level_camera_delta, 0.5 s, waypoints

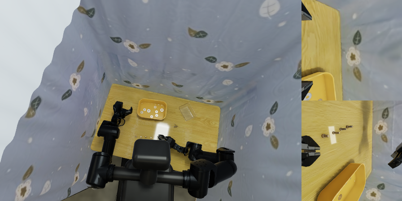R 94 1374 181, -73 45 52, 52 -12 84, 6. L -182 1259 409, 22 58 79, 97 -1 -26, 107. Camera 1420, 1 94 34, 100 -2 0

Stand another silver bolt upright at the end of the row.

R482509491503504520496
